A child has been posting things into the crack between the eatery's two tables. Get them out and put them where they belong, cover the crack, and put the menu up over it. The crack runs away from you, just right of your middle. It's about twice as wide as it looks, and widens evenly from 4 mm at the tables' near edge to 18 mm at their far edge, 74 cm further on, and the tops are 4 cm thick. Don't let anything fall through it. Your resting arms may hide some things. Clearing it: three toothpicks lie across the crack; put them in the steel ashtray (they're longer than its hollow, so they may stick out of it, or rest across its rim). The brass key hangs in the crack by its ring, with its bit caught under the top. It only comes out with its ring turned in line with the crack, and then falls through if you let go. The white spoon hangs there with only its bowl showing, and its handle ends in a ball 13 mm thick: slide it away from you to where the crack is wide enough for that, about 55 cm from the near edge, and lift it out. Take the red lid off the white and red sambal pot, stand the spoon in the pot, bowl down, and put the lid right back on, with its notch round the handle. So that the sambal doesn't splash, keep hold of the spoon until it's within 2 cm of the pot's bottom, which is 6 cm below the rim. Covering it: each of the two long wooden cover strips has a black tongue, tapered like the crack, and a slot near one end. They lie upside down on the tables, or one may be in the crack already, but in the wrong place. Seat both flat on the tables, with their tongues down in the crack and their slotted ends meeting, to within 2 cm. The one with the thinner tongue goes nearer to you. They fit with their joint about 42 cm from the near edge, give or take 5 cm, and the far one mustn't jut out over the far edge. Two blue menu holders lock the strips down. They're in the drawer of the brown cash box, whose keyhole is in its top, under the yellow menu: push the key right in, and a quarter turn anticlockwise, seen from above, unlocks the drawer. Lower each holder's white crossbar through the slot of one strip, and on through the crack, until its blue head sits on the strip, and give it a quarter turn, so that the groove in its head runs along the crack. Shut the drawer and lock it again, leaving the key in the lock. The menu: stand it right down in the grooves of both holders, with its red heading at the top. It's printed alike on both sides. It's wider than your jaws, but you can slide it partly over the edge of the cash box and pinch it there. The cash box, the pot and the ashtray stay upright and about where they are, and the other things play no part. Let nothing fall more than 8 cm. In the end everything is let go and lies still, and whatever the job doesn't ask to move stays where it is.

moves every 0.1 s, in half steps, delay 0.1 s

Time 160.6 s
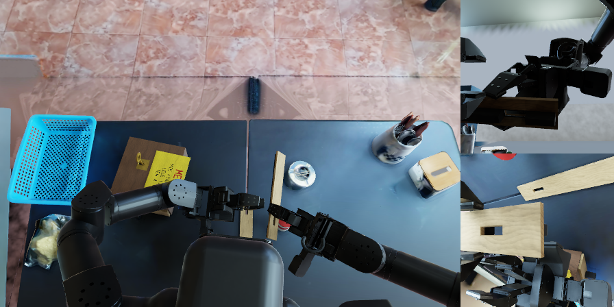C566 R527764329441561554430428505043e621690255 L515754329595470489531595506033e402719304

R475530565500498476490 L444494494506496523500
R478530567500498476490 L442496492506496523500
R477530565500498476490 L442498494508496523500
R479532565500498476490 L442498494508498523500
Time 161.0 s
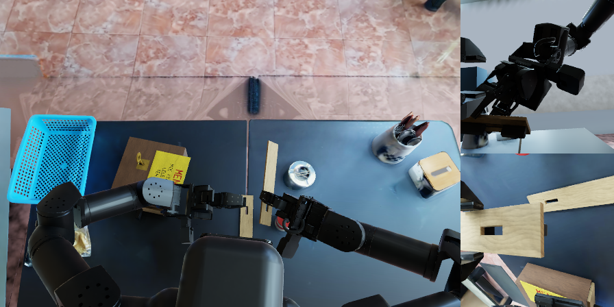C566 R523771341453571552419442505043e615696270 L502754329599488492513599511033e388711300

R477534565500498476490 L442498492506498523500
R477534565500498476490 L442498494506496523500
R479536563499498474490 L442498494506496523500
R481540562499498474490 L440498495506496523500
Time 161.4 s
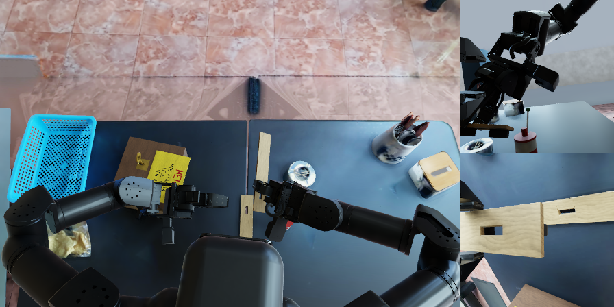C566 R519779353466579551410458505043e605700284 L490754329600506495495599516033e378702293

R480540560499498474490 L442498496508498523500
R482542560499500474490 L442498496508498523500
R480542560499500474490 L442498496507496525500
R482542558499498474490 L440498497507496525500
